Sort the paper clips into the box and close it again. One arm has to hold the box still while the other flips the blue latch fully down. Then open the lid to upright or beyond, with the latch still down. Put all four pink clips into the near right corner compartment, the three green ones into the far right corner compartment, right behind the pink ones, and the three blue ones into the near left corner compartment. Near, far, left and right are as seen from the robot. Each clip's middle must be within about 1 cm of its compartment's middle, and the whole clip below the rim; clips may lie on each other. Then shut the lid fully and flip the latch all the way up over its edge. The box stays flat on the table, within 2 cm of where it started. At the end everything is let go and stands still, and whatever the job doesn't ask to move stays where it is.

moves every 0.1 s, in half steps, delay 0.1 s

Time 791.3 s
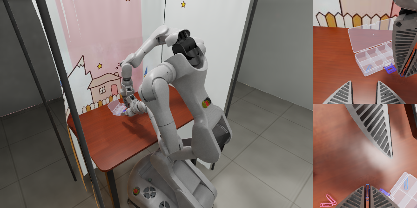C534 R440719553496600499406496465006e517600586 L442716534444560556570498572037e510675408 E500536

R431518471498488501500
R447522479500492500500
R466522488
R477520490
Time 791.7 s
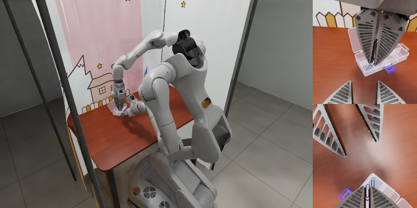C534 R428721550495600499408495461006e509604580 L442716534444560556570498572037e510675408 E500536

R491516494
R501512494
R504508495499498498514
R503506498499498498514
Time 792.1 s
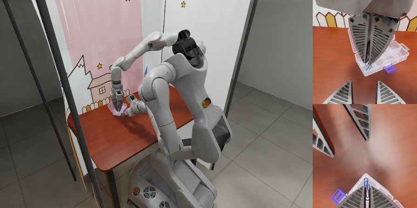C534 R426722549495600499408495461010e507606578 L442716534444560556570498572037e510675408 E500536

R503506498499498498509
R504506495
R500504497
R500502500
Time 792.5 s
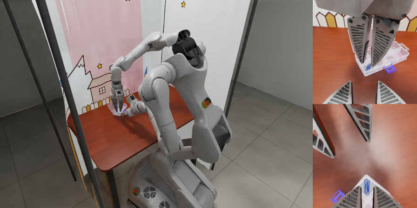C534 R426723549496600498408495460018e507607578 L442716534444560556570498572037e510675408 E500536

hold
hold
hold
R508496504
R519490508
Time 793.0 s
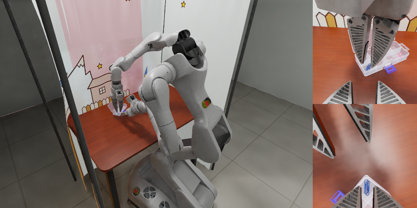C534 R427723548496600498409496459018e508606579 L442716534444560556570498572037e510675408 E500536

R527486522501486502500
R532486536504472502500
R539490539504448499500
R541496545503430498500
